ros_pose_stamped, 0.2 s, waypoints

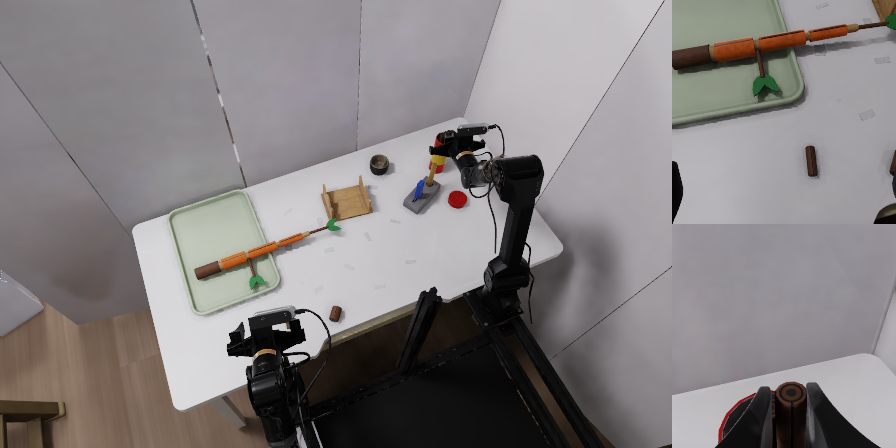R 484 -426 170, 93 -24 -27, -24 -97 1, 15. L 90 280 247, 78 -16 -60, -19 -98 1, 100. Camera -333 279 1292, 49 -20 -85, -38 -92 -1
right_pose: {position: {x: 0.4841, y: -0.4256, z: 0.1702}, orientation: {x: 0.791, y: -0.095, z: 0.599, w: 0.076}}
right_gripper: {position: 0.0146}
left_pose: {position: {x: 0.0900, y: 0.2798, z: 0.2467}, orientation: {x: 0.891, y: -0.084, z: 0.443, w: 0.050}}
left_gripper: {position: 0.0998}

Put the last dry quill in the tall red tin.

right_pose: {position: {x: 0.4880, y: -0.4241, z: 0.1687}, orientation: {x: 0.782, y: -0.096, z: 0.611, w: 0.071}}
right_gripper: {position: 0.0000}
left_pose: {position: {x: 0.0901, y: 0.2796, z: 0.2469}, orientation: {x: 0.891, y: -0.084, z: 0.443, w: 0.050}}
